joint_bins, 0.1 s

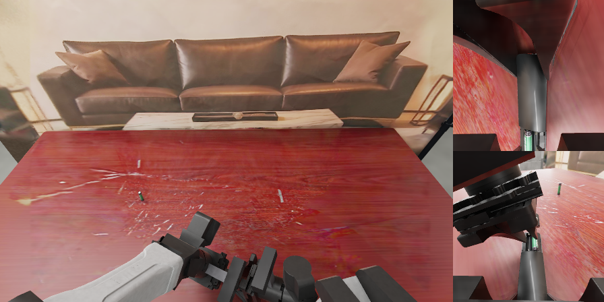R joints 14 114 26 66 -50 -18, 321 -21 9, 40 88 -25, 91 -41 0, 33. L joints -27 102 62 -29 6 87, 357 69 35, 27 -25 -93, -85 39 -35, 17. Camera 81 -7 703, 73 1 -69, 1 -100 0

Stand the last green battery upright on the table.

128 129 128 129 128 128 68 128 128 128 128 128 128 57
